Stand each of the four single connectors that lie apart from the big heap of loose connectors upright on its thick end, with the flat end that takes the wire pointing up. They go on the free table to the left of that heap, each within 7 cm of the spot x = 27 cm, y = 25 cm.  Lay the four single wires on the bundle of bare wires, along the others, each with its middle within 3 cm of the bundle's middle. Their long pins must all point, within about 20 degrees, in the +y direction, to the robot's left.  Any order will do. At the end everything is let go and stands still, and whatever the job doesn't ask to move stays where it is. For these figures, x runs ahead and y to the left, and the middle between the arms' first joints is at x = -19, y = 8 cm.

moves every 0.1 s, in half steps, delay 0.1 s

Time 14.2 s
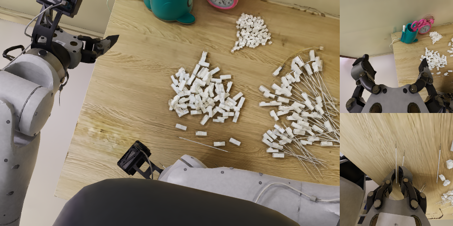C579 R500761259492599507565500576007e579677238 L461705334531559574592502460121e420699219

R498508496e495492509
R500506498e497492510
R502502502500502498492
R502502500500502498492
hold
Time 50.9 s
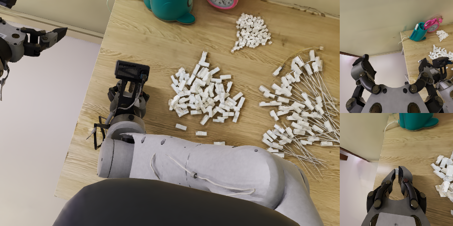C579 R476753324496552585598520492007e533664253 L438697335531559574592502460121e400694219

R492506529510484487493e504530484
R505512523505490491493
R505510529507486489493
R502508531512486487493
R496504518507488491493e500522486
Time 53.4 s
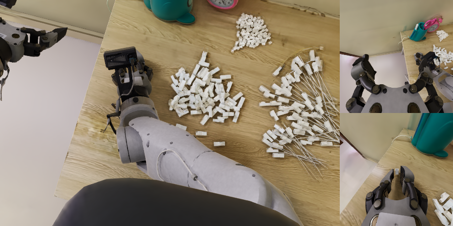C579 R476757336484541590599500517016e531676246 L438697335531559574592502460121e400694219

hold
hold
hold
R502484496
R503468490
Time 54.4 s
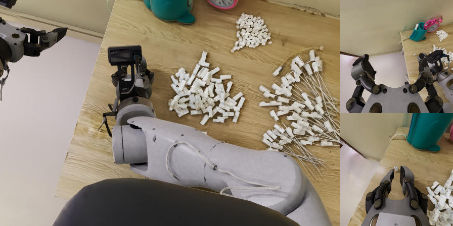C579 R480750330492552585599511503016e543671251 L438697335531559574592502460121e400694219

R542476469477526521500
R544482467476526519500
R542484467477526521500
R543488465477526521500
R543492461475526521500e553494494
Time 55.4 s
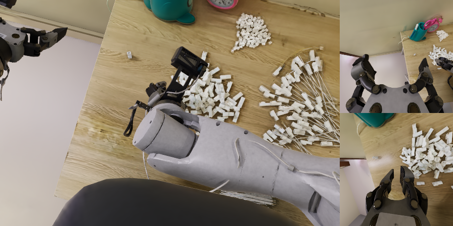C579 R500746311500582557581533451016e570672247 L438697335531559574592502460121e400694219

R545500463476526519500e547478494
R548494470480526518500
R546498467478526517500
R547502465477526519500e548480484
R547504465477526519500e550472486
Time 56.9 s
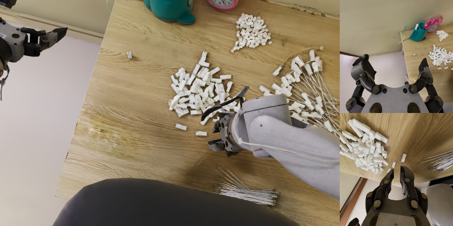C579 R527752283474596506519511402016e599664231 L438697335531559574592502460121e400694219

R518512488491510507500e510484499
R519508496494508501500
R512510499494508503500
R508512499493510505500
R508516497491510505500
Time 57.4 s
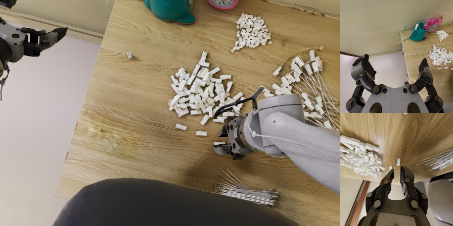C579 R530755281468595500510504401016e601663230 L438697335531559574592502460121e400694219

R506514499491508505500
R504508500496504503500e499492506
Re499490508
R502498504
R500498504
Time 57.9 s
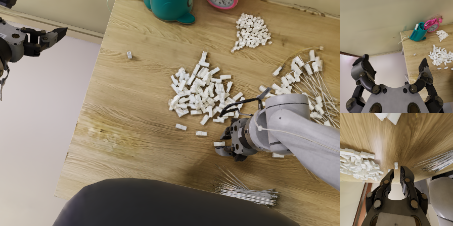C579 R531757280465594497506499400016e601663230 L438697335531559574592502460121e400694219

hold
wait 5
R502510502
R502520504
R500526500
R498524496
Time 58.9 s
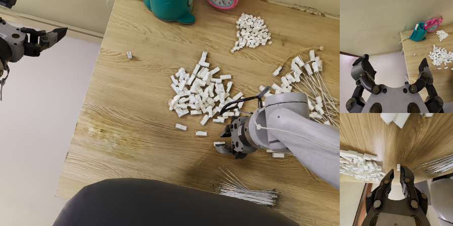C579 R531759281465594498506500400016e600663231 L438697335531559574592502460121e400694219

R498518496
R500512498
R500506498500500500483e497492508
R500504498500500500483e499490508
R500500500500500498493
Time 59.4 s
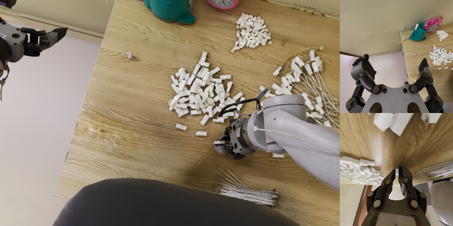C579 R531762281465594498506500400007e599664231 L438697335531559574592502460121e400694219

R498500500500500500493
R498500498500500500493
R500492498
R500484500
R502472502
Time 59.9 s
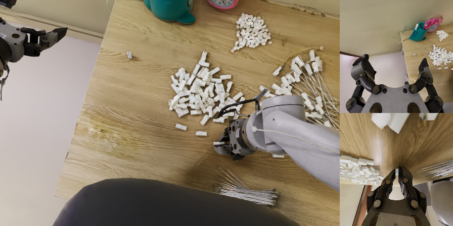C579 R531761280466594498506500400007e599663232 L438697335531559574592502460121e400694219

R502466504
R502478504
R502490502
R502498500
hold
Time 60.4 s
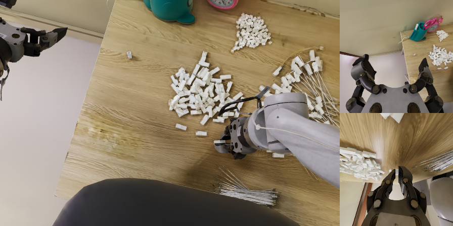C579 R530757281466594498506500400007e600661232 L438697335531559574592502460121e400694219

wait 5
R490500499507494495493
R478498497513486490493
R453494492520478486493
R440494493522474483493
R431492492522470483493
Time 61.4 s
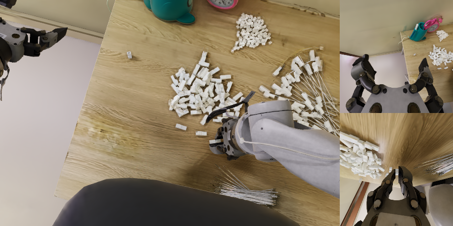C579 R525756281476597507518512402007e597661235 L438697335531559574592502460121e400694219

R430492497524470483493
R429492501524472481493
R431494502524472481493
R429492505524472483493
R431494508522472483493
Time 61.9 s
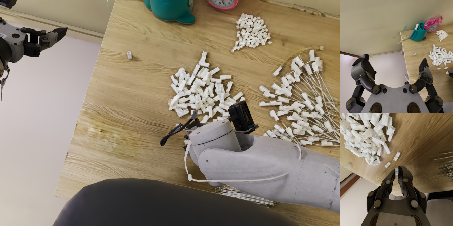C579 R512755283489597524541526413007e587664243 L438697335531559574592502460121e400694219

R432494514522472483493
R435496518524472481493e433522524
R439496523524472481493e433522520
R437498521522472483493
R442498527523472481493
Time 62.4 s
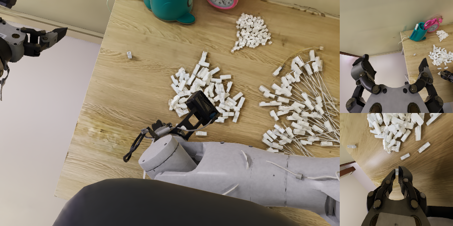C579 R498753289498590543565534432007e571667249 L438697335531559574592502460121e400694219

R446498530525472479493
R449498536525472479493
R451498540524474481493
R456498545524474481493
R460500546525472479493
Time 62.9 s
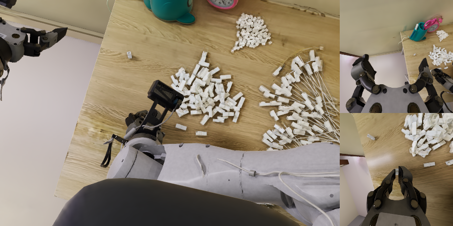C579 R485752300501577563586532460007e554666254 L438697335531559574592502460121e400694219

R466500550525474479493
R467502552525474479493
R473502555525474479493
R477504556525474479493
R483506558526472481493
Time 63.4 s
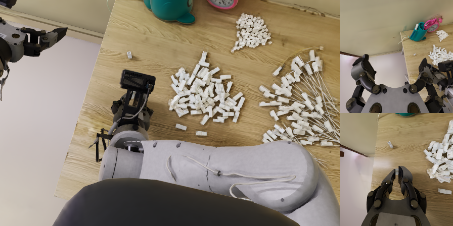C579 R479753312498563577596522484007e543665255 L438697335531559574592502460121e400694219

R487506555524474481493e473518487
R494506530514486488493e492522487
R499512522511490491493
R499510528513486490493
R500510530514486488493
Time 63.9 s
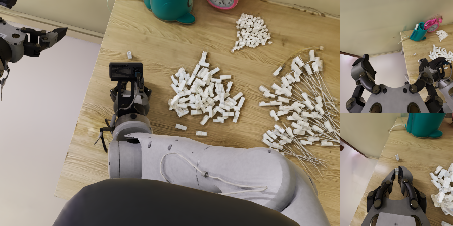C579 R477754324491550586599511504007e537667253 L438697335531559574592502460121e400694219

R496506518509488491493
R496506514509490493493e501522488
R497506512509490493493e506524487
R507512511505494493493
R505508509505494495493
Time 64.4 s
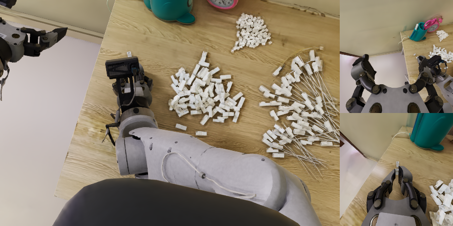C579 R477755329486542589599501515007e535671250 L438697335531559574592502460121e400694219

R498510504504496497493
R494514497
R493512495e504520486
R495508495e509518489
R505510495498502502514
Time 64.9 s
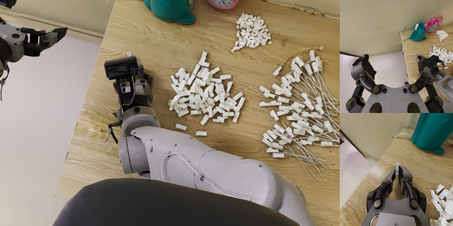C579 R477756330484540590598499518007e535673249 L438697335531559574592502460121e400694219

R502506496498502502509
R498502498498500500507
R498502498
R498500498
Re507508495
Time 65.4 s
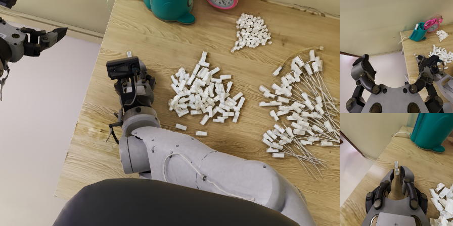C579 R477757330485541590599500517016e536674248 L438697335531559574592502460121e400694219

Re507508495
R504504498
hold
hold
hold
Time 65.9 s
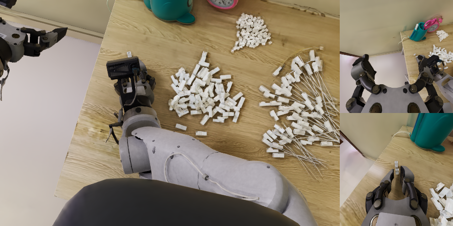C579 R477757330485541590599500517016e536675248 L438697335531559574592502460121e400694219

hold
hold
hold
R501484494
R501468490
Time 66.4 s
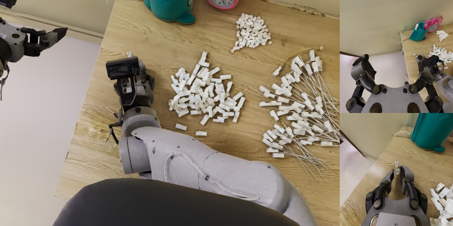C579 R477757329485542590599499517016e538674248 L438697335531559574592502460121e400694219

R503466494495508507500
R506472501488514513500
R513472492484520518500
R522468487481524520500e548496506
R529474479479526520500
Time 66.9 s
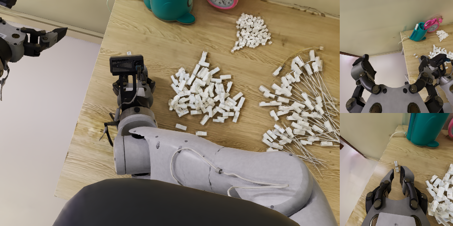C579 R479750326490549587599509506016e544672251 L438697335531559574592502460121e400694219

R533480478477526521500
R532488472477526521500
R533488474477526521500
R532492472477526521500e538496499
R534492472477526521500e536492500
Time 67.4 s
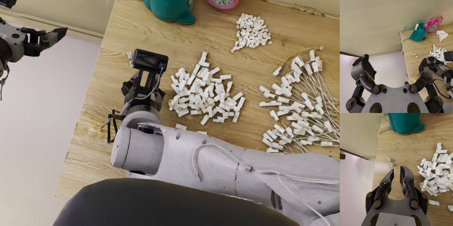C579 R487747319499565576594526479016e556673250 L438697335531559574592502460121e400694219

R531490476479524520500
R535492478479526520500
R534498472479526522500
R534498470479526522500e537492494
R534500470477526519500e536482500
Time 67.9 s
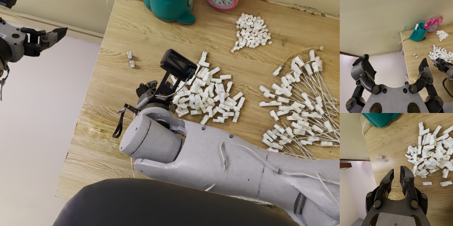C579 R494746311501579561580535452016e565674247 L438697335531559574592502460121e400694219

R537494478480524518500
R535496478479526520500
R535500474479528520500
R534504472479526520500e539480495
R534506472479526522500e542472499
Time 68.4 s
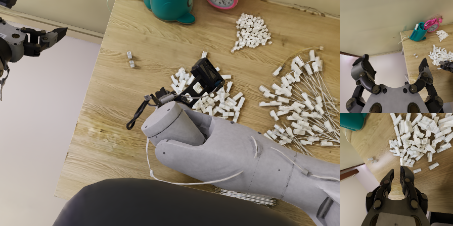C579 R502746303498590543560535428016e574673244 L438697335531559574592502460121e400694219

R541502479480524518500
R539504477480526518500
R535504476479528520500
R534510472477526519500e539492481
R533512474477526519500e537490480
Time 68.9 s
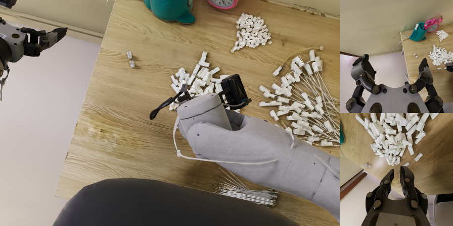C579 R510748296489596525536528411016e583671241 L438697335531559574592502460121e400694219

R537512476480526518500
R535514476480526518500
R531518476480524518500
R524514487487518510500
R519514492489514509500
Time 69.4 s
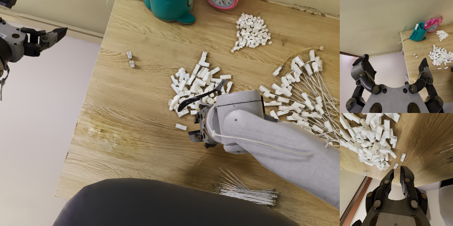C579 R517751289477597511513514402016e591670235 L438697335531559574592502460121e400694219

R511514491489514509500
R515516492489514509500
R511514493491512507500
R510512497493508505500
R506512499493508507500e504494500
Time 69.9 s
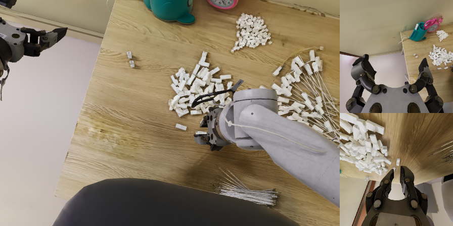C579 R519754287470595505501506400016e593671232 L438697335531559574592502460121e400694219

R506514499491512507500e504496500
R510516499491512505500
R506508501496508503500
R504504500
hold
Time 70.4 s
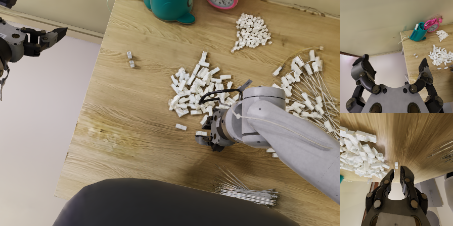C579 R520757286466594502495500400016e593671231 L438697335531559574592502460121e400694219

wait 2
R502512502
R502522502
R500526500
R496522498
R498516498
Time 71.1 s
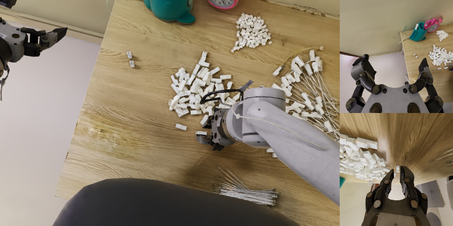C579 R520760287466594503493501400016e592672231 L438697335531559574592502460121e400694219

R498512498
R498508498498498500484
R498504496498498500484
R498502498500498500492
R498502498500500500493
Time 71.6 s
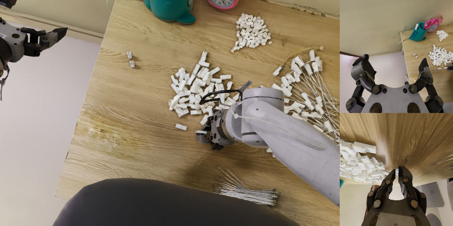C579 R520762287466594502494500400007e592673232 L438697335531559574592502460121e400694219

R498502498500500500493
R498494498
R498486498
R500474500
R503464504
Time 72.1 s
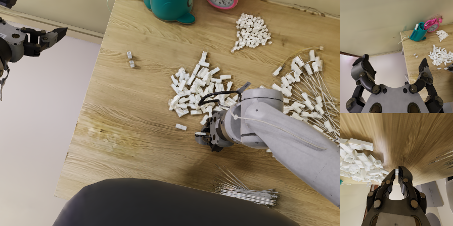C579 R520761286465594501494499400007e592673231 L438697335531559574592502460121e400694219

R503474508
R503488508
R502498504
R502498504
R502498504
R502498504
R502498504
R502498504
hold
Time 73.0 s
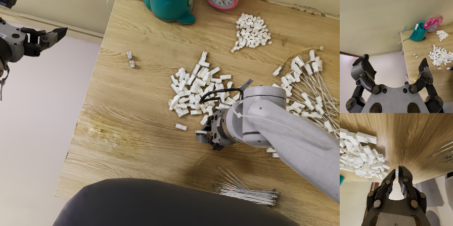C579 R520757286465594502494500400007e593671231 L438697335531559574592502460121e400694219

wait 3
R492498497505492495493
R484498496511486489493
R463496489518478484493
R453496486521474480493
R445494487520472482493
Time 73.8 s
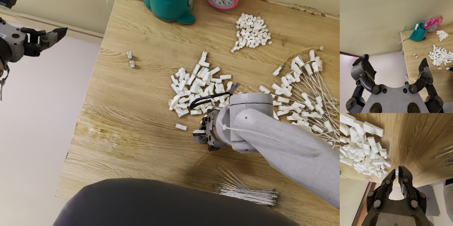C579 R516756286476597510507512401007e590672234 L438697335531559574592502460121e400694219

R447494491520472482493
R448494494523472481493
R446492495523472481493
R446494497520472482493
R447494502520472482493
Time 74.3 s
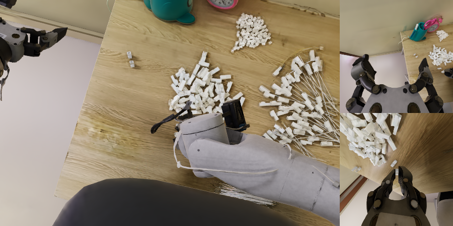C579 R507755287488596524530526408007e583673239 L438697335531559574592502460121e400694219

R451494506521472480493
R453494508521472478493
R452494512523472479493e447508520
R452496514523472481493e447506518
R454500515521472480493
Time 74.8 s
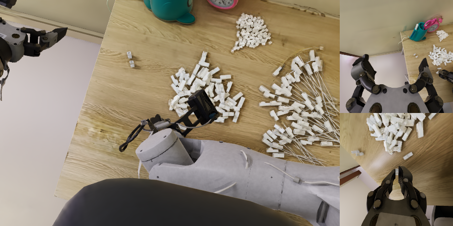C579 R496753291498591542556536425007e571673245 L438697335531559574592502460121e400694219

R458500517521472478493
R461496523521472478493
R463498526521474480493
R466498530523474481493
R468500530523472479493
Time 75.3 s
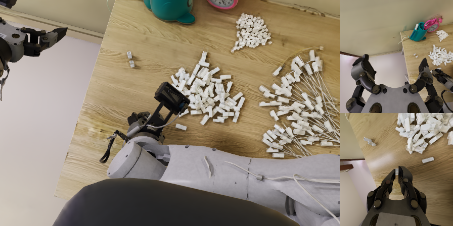C579 R487752297502581559577536447007e558672250 L438697335531559574592502460121e400694219

R472500533523472479493
R474500535523474479493e451476518
R478502536523474479493e452476514
R477500540523472479493
R481504540523474479493
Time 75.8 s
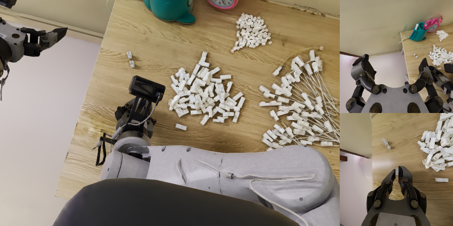C579 R480753308499566575593528477007e547668253 L438697335531559574592502460121e400694219

R485504540523474479493
R489506539523474479493
R491506541523474479493
R495506524514484486493
R498506520511486489493e495516491
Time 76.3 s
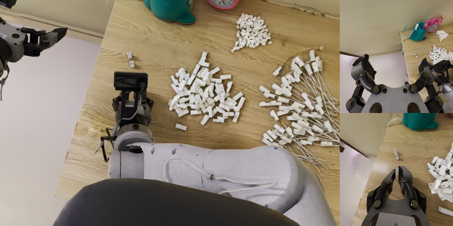C579 R479754317493553585599514499007e540667253 L438697335531559574592502460121e400694219

R495508522514484488493e497520490
R506514521512488487493
R503510510507492491493
R497506508507492493493
R495506507509488493493
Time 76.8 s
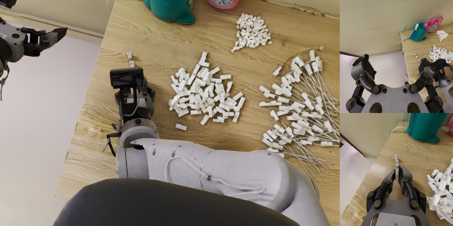C579 R479755322488545589599505511007e538669252 L438697335531559574592502460121e400694219

R497508508509488491493e503518490
R500512502505494495493e506522487
R506520497
R502514496
R498508496
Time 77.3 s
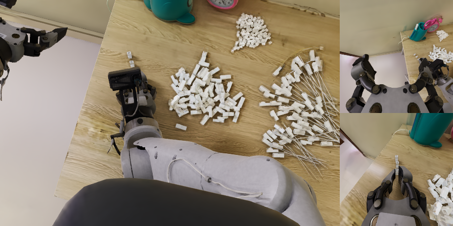C579 R479756324485541590599500517007e538672250 L438697335531559574592502460121e400694219

R497506496500498500514
R495504495500498500509
R497502496500500500507
R497502496e509512493
R498502496e511512493
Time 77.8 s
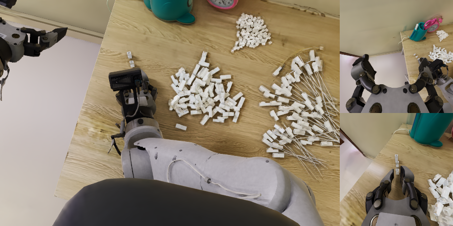C579 R477757324484540590598500518016e538673249 L438697335531559574592502460121e400694219

R504504498
hold
hold
hold
hold
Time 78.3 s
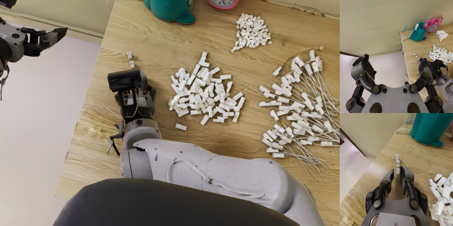C579 R478757324484541590599500517016e539674249 L438697335531559574592502460121e400694219

hold
hold
hold
R503484494
R503468490
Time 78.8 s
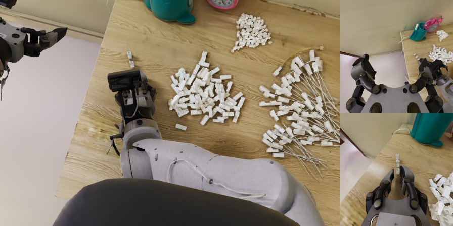C579 R478757323485541590599500517016e539674249 L438697335531559574592502460121e400694219

R500466496495506505500
R500474502490514513500
R504472498486520518500
R509470493483524522500
R513470490483526522500
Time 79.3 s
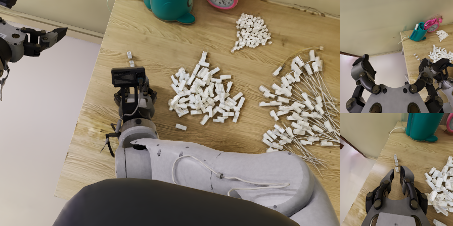C579 R480752321491548587599510505016e545671251 L438697335531559574592502460121e400694219

R516474488483528522500
R518480484483528524500
R519484480481526524500
R521488478481526524500
R521488480483528524500
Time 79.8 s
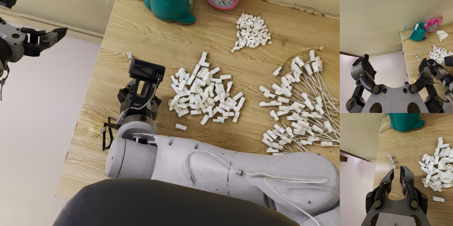C579 R484747317500562579593528478016e552673250 L438697335531559574592502460121e400694219

R521492478481528522500e522498499
R521492478481526522500e522490503
R520486486485524522500
R524490485483526522500
R523494481481528522500
